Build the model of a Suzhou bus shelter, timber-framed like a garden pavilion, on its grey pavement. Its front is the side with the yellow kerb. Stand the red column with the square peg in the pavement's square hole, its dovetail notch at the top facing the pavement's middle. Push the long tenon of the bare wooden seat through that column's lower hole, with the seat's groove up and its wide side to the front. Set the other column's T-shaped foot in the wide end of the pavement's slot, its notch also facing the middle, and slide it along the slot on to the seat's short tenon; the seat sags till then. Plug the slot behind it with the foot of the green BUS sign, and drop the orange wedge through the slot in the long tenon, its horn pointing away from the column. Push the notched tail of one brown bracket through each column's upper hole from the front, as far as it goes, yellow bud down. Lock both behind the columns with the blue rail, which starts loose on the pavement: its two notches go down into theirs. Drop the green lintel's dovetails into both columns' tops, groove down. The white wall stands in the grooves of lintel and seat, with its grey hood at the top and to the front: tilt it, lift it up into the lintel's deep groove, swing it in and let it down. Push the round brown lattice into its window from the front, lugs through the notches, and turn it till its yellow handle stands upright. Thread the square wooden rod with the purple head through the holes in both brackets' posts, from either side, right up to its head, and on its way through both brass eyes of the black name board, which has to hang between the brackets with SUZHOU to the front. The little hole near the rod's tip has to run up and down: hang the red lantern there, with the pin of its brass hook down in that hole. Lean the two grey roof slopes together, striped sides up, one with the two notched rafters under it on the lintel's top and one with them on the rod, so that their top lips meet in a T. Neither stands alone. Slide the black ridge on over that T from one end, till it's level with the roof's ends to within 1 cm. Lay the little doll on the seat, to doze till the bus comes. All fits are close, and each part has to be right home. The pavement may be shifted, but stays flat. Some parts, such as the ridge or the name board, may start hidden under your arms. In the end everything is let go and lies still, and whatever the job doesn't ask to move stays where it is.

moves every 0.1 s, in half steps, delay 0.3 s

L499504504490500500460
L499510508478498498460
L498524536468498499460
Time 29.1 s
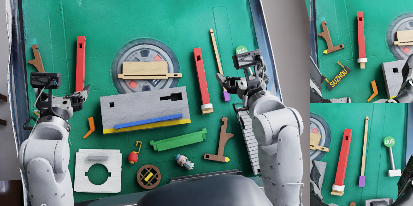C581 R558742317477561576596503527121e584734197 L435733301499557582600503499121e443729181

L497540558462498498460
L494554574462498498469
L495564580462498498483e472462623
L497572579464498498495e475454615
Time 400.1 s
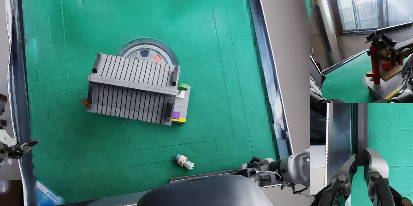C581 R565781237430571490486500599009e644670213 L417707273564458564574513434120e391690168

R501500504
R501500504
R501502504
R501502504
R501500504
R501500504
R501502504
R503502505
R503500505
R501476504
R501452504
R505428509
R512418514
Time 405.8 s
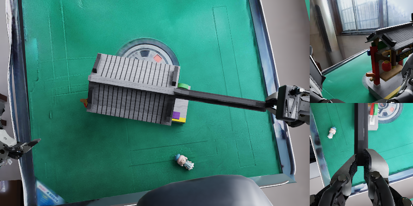C581 R564700280431571514516495599009e608601212 L417707273564458564574513434120e391690168

R500502502
R496502501
R494500501
R494500501
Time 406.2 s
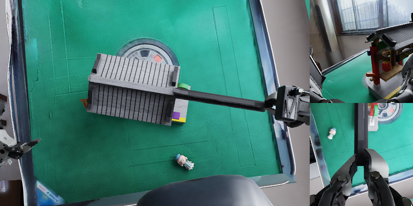C581 R563700280431571514516495599009e606600213 L417707273564458564574513434120e391690168

R496500501
hold
hold
hold
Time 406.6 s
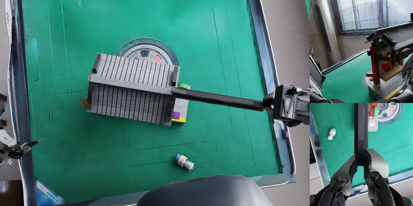C581 R562700280431571515516495599009e605600214 L417707273564458564574513434120e391690168

R496500499
R492500501
R479502503
R467502505
R477502502
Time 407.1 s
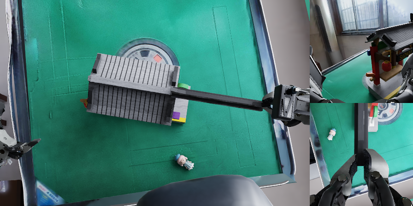C581 R561700281431571515516495599009e604599214 L417707273564458564574513434120e391690168

R482500501
R479500503
R477500502
R486502500
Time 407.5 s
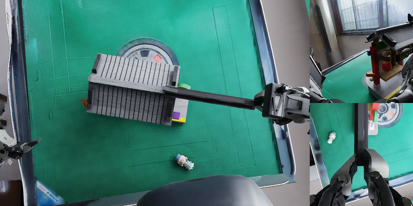C581 R556700282431571515516495599009e601598216 L417707273564458564574513434120e391690168

R490502500
R488500500
R486500502
R486500502
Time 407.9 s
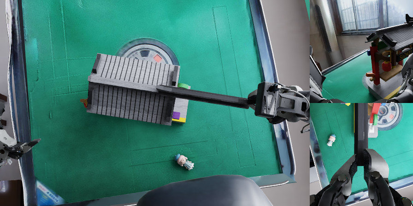C581 R553700282431571515516495599009e599598217 L417707273564458564574513434120e391690168

R486502502
R490502500
R496500499
hold
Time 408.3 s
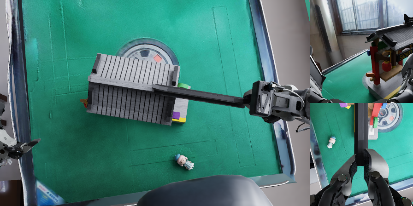C581 R550700283431571515516495599009e598597218 L417707273564458564574513434120e391690168

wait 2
R496500499
R492500501500500502492
R477500502
R467500505
